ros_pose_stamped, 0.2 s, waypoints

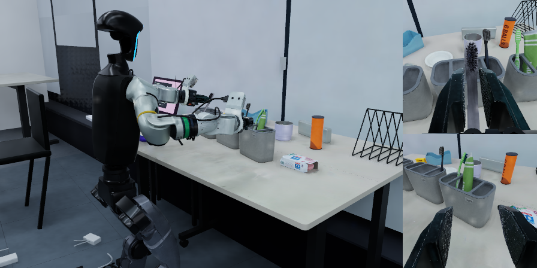R 276 -286 174, 88 46 -15, 46 -89 -2, 44. L 353 6 195, 96 -23 -18, -23 -97 -1, 12. Camera -510 -1138 450, 56 78 -27, 81 -59 -1
right_pose: {position: {x: 0.2762, y: -0.2857, z: 0.1742}, orientation: {x: -0.738, y: -0.173, z: -0.632, w: 0.160}}
right_gripper: {position: 0.0444}
left_pose: {position: {x: 0.3532, y: 0.0060, z: 0.1946}, orientation: {x: 0.762, y: -0.092, z: 0.637, w: 0.071}}
left_gripper: {position: 0.0122}

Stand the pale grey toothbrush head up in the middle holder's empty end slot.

right_pose: {position: {x: 0.2763, y: -0.2856, z: 0.1743}, orientation: {x: -0.738, y: -0.174, z: -0.632, w: 0.160}}
right_gripper: {position: 0.0450}
left_pose: {position: {x: 0.3872, y: 0.0150, z: 0.2397}, orientation: {x: 0.715, y: -0.084, z: 0.690, w: 0.074}}
left_gripper: {position: 0.0000}
